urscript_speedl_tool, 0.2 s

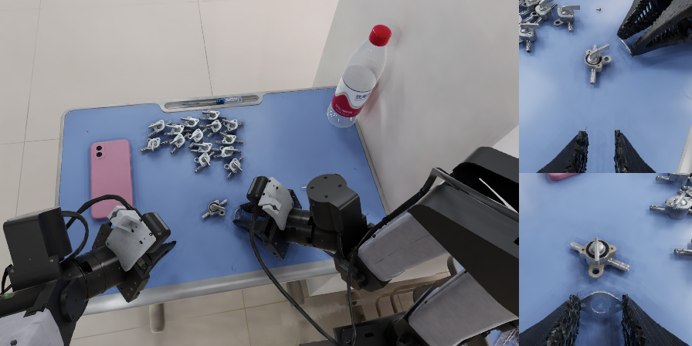R 26 616 222, -82 48 31, 37 4 93, 30. L -100 579 162, 63 56 53, 65 -1 -76, 20. Camera 634, 8 89 45, 100 -9 0

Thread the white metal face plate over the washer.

speedl(in_tool([-0.001, 0.002, 0.000, 0.01, -0.01, 0.00]), a=5) # right
rq_move(182) # right
speedl(in_tool([0.000, 0.000, 0.000, 0.00, 0.00, 0.00]), a=5) # left
rq_move(201) # left
